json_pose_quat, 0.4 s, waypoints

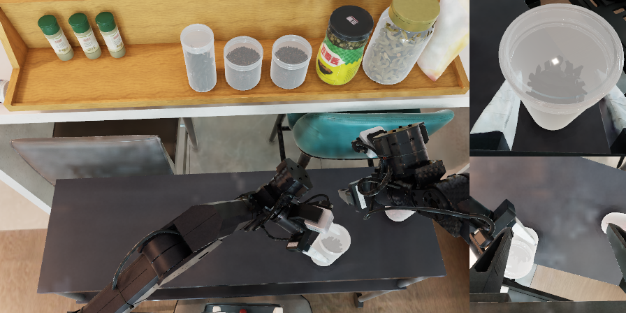R 295 -221 79, 43 17 -89, 36 -93 0, 89. L 215 -182 -63, -41 -81 -41, -89 46 -1, 61. Camera 6 15 776, 45 1 -89, 2 -100 -1
{"right": {"position": [0.295, -0.221, 0.079], "rotation": [0.045, -0.955, -0.178, -0.234], "gripper": 0.089}, "left": {"position": [0.215, -0.182, -0.063], "rotation": [0.460, 0.435, -0.719, 0.287], "gripper": 0.061}}

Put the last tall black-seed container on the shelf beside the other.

{"right": {"rotation": [0.045, -0.955, -0.178, -0.235], "gripper": 0.088}, "left": {"position": [0.216, -0.181, -0.048], "gripper": 0.020}}
